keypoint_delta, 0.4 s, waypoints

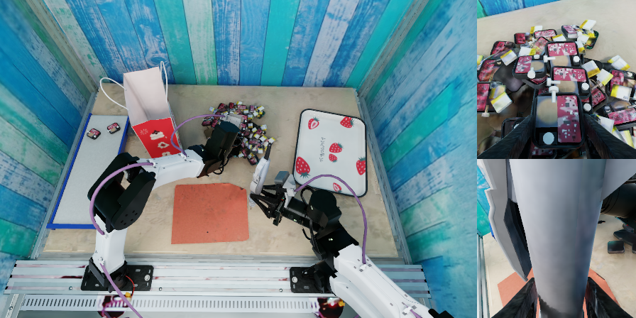R 62 665 253, -86 16 48, 51 28 81, 32. L -8 755 509, 26 54 80, 95 2 -32, 37. Camera 839, 1 88 47, 100 -2 0

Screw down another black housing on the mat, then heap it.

R500489501515493527482473475 L499491501519493497488495507
